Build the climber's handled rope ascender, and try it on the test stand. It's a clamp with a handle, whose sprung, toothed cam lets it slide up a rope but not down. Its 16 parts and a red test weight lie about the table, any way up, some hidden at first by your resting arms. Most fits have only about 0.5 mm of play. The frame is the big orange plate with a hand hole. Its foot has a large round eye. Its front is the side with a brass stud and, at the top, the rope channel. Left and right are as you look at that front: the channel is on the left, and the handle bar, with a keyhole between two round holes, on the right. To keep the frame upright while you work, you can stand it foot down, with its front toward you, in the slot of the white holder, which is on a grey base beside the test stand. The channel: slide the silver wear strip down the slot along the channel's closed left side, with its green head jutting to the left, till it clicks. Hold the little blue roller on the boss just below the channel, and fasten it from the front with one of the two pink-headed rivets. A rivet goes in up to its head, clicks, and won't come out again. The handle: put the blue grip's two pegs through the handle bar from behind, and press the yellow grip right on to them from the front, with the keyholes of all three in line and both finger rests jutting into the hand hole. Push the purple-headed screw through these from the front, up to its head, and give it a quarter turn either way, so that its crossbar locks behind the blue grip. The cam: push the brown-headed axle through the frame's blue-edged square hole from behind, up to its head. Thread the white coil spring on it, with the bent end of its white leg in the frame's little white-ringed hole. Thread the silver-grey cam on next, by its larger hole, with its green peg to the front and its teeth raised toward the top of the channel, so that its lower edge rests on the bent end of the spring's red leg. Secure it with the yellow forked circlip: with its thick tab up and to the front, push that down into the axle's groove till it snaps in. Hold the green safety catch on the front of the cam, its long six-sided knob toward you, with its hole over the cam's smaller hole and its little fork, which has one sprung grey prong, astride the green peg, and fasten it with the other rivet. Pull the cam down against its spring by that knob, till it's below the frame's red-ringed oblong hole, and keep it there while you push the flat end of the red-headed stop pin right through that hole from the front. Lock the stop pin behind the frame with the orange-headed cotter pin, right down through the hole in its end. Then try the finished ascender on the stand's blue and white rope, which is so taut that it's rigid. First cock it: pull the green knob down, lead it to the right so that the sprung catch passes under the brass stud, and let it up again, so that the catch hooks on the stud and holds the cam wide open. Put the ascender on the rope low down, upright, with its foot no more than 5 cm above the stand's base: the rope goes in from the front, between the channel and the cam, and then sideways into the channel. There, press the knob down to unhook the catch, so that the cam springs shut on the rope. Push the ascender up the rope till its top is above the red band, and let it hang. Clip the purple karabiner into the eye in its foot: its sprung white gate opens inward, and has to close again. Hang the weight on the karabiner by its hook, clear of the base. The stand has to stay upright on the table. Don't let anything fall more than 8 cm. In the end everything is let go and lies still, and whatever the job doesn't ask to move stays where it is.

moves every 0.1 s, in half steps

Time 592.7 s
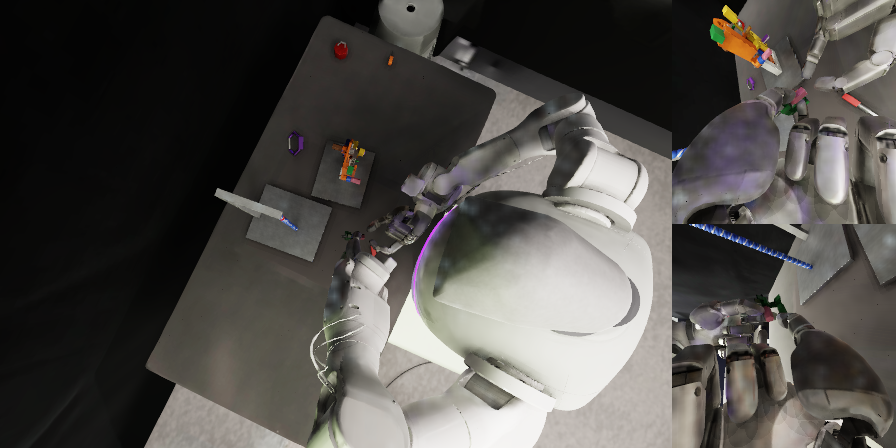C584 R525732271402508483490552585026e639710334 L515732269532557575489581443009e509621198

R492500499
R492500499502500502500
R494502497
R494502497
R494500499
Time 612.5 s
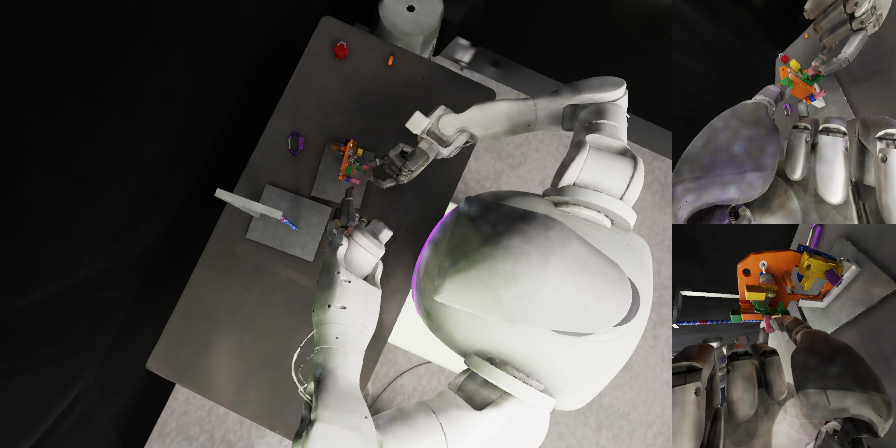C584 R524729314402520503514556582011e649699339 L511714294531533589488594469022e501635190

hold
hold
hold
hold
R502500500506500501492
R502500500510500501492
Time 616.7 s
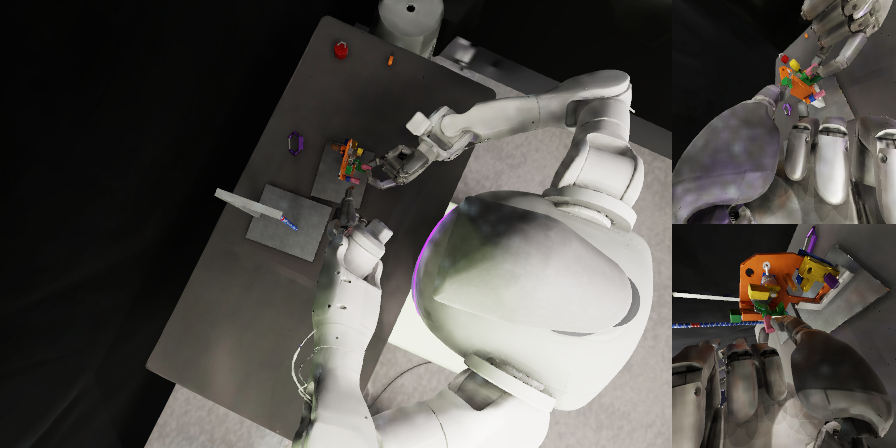C584 R523728314403524508519550585011e649697341 L511714294531533589488594469022e501635190

R498500500499502504492
R498500500494502503492
R498498500490502501492e504514488
R498500500492500501492e502514486
R498502500497498504492
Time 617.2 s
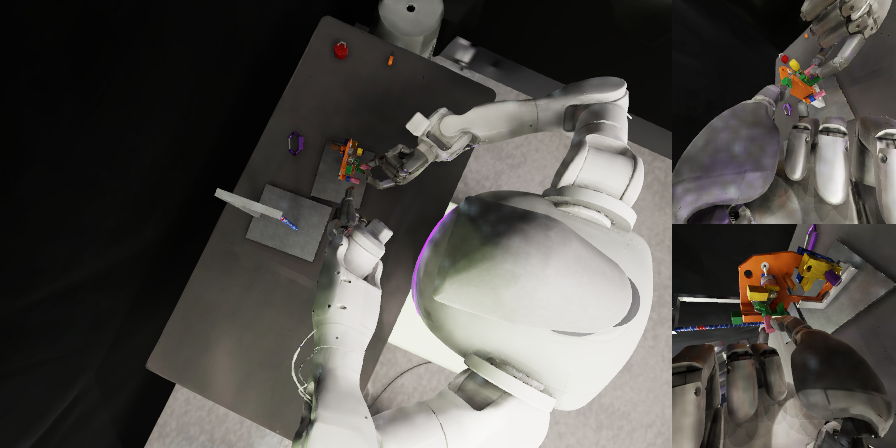C584 R523728314403523508520554582011e649699339 L511714294531533589488594469022e501635190

R498500500504498501492
R500498502507498495492
R500500502508500497492
R498502500508502501492
R498500500502502500492
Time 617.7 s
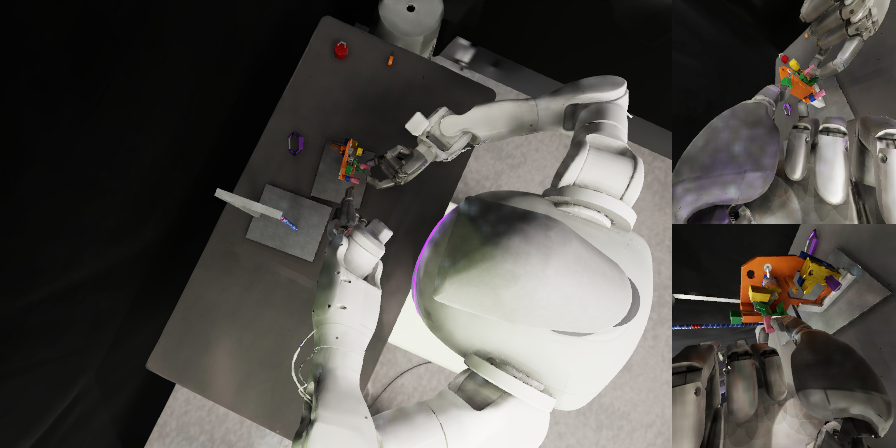C584 R522728314403523509520550584011e649699339 L511714294531533589488594469022e501635190

R498498500494502497492
R498498500494500499492
R498500502497498504492
Re501510492
hold
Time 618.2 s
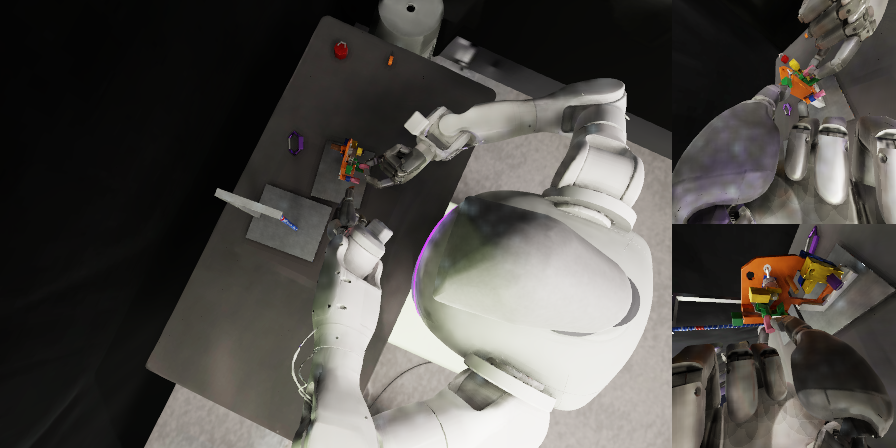C584 R522728314403523508519553583011e649700339 L511714294531533589488594469022e501635190

hold
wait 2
R498500500
hold
R498500500
R498500500
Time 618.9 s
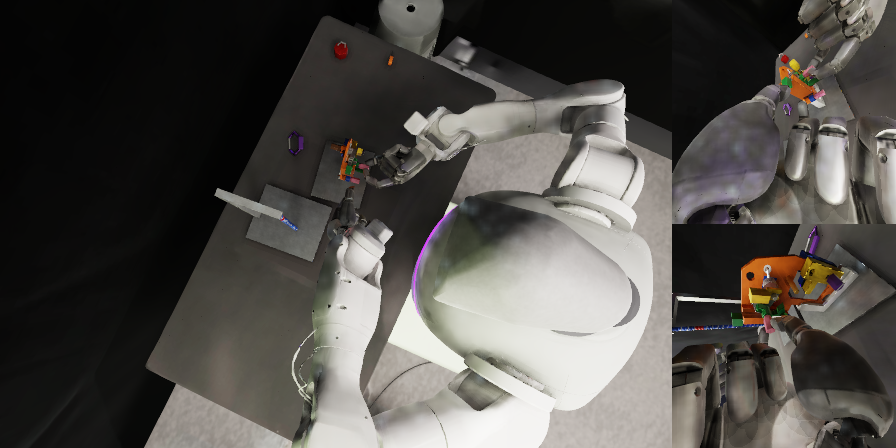C584 R522728314403523508519552583011e648700338 L511714294531533589488594469022e501635190

R496500499
R500500500
R500500500
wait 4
R502500500
R504500501500498500492
hold
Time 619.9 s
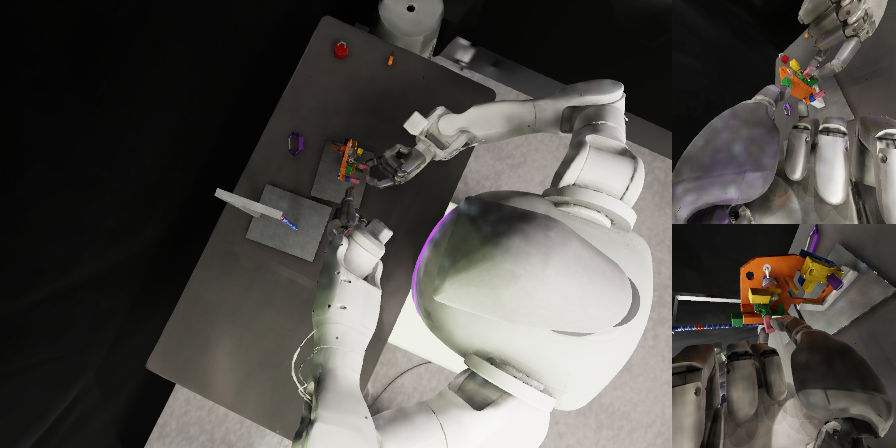C584 R522728314403523507519553583011e648700338 L511714294531533589488594469022e501635190

R504500501500496502492
R504500499
R504500499
R504500501502498500492
R504500501
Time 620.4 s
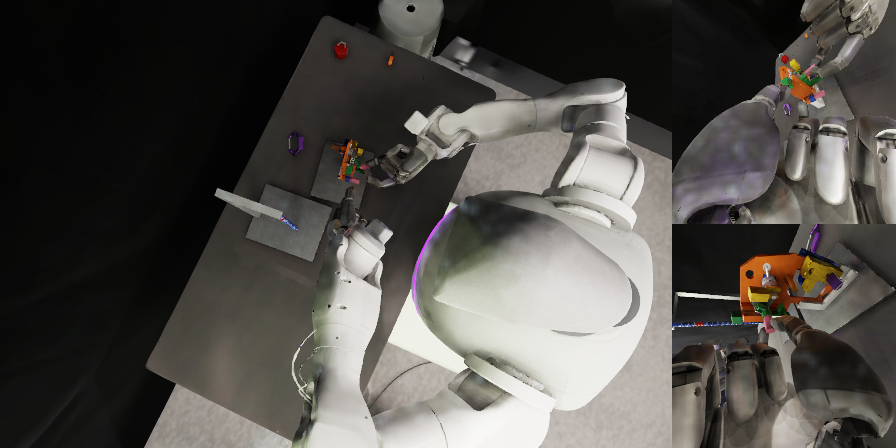C584 R523728314403522505516552584011e649700339 L511714294531533589488594469022e501635190

R504500501500496500492
R504500501
R504500499
R504500499
R504500499e498486512
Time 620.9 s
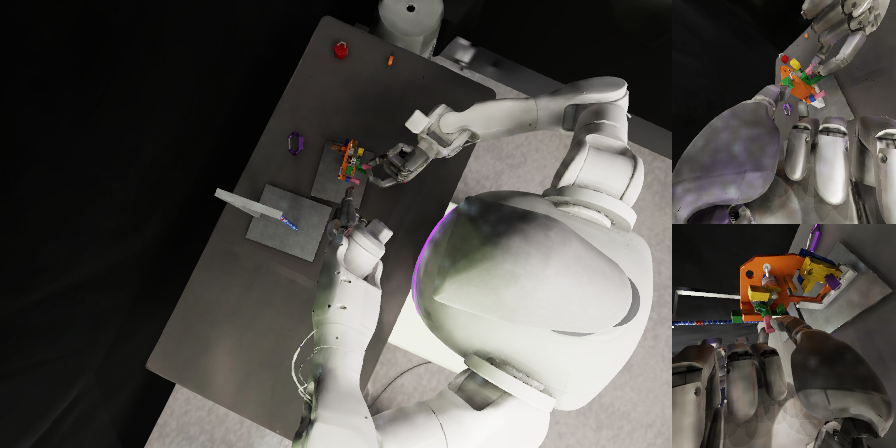C584 R524728314403522504515552584011e649699339 L511714294531533589488594469023e501635190

R504500497e498484512
R500500500
R500500500
hold
hold
R498500500500500500517
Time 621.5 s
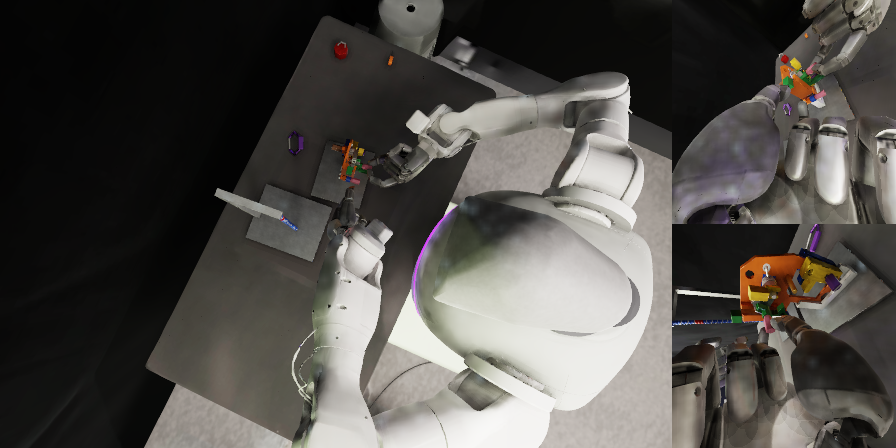C584 R524728314403522504515552584011e649697341 L511714294531533589488594469023e501635190

R496500499500500500517
R498500500500500500512
hold
R510500497
R519500496
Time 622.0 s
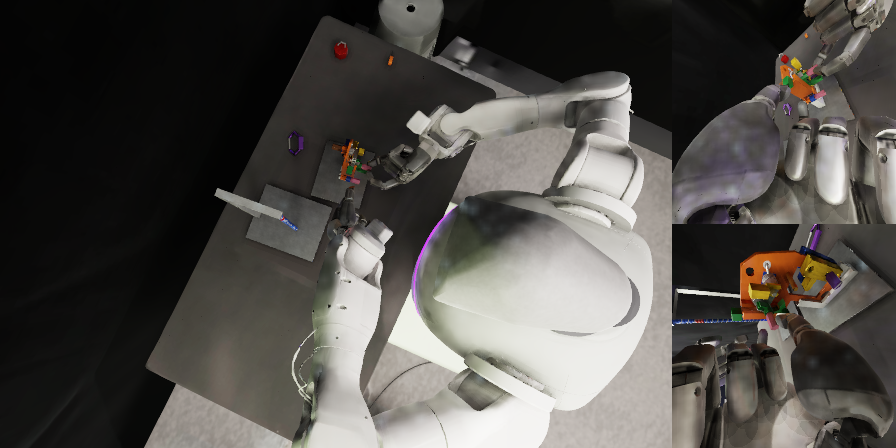C584 R525728313403522504515552584023e649697341 L511714294531533589488594469023e501635190

R516502498
R512504498508504503500
R511506495511506508500
R506506497505504505500
R502508498511508508500
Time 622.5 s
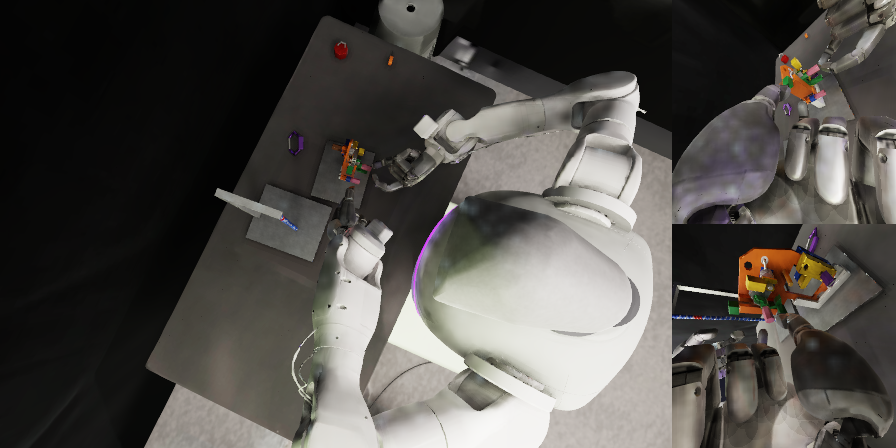C584 R528730313402518509516547587023e652696339 L511714294531533589488594469023e501635190

R500510500519510513500
R500510498515508510500
R500510500515508510500
R500510500515510510500
R500510500513508508500
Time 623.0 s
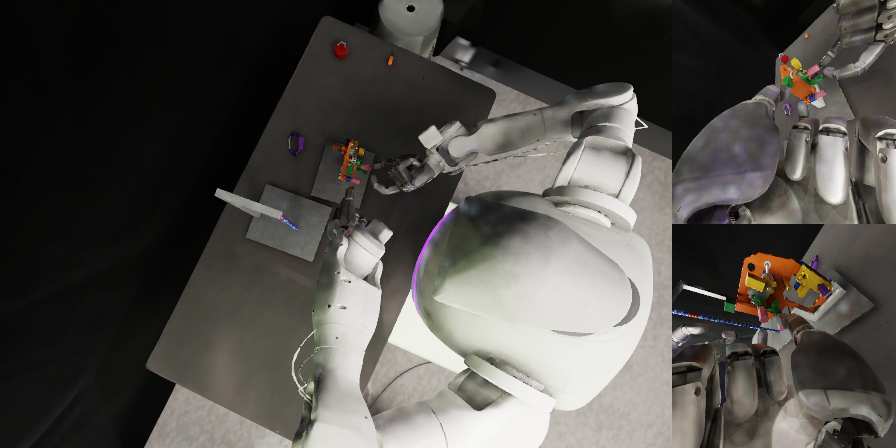C584 R528732312402506519520535592023e654699335 L511714294531533589488594469023e501635190

R500508498511506508500
R500506498511506508500e507518477
R500506500511506508500e507518477
R500508502511508508500
R500508500511508508500
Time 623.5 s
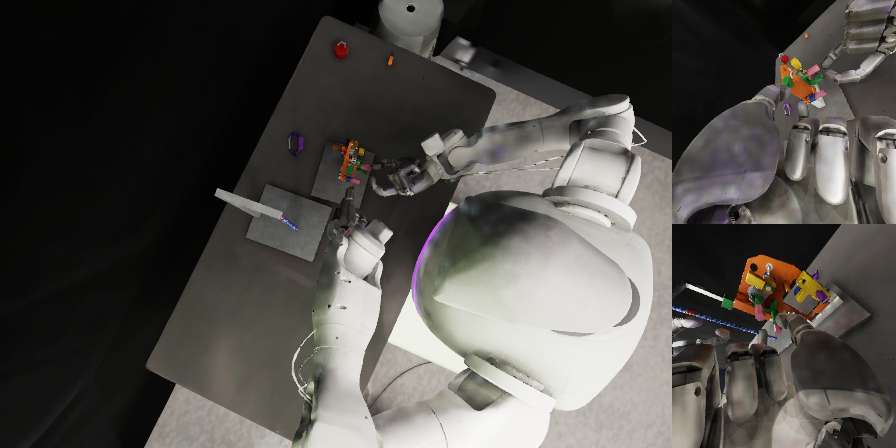C584 R528734312403496525523526594023e655703331 L511714294531533589488594469023e501635190

R500506498509506507500
R500506498509504507500
R500508500511506508500
R500506500511506508500
R500506500511506508500
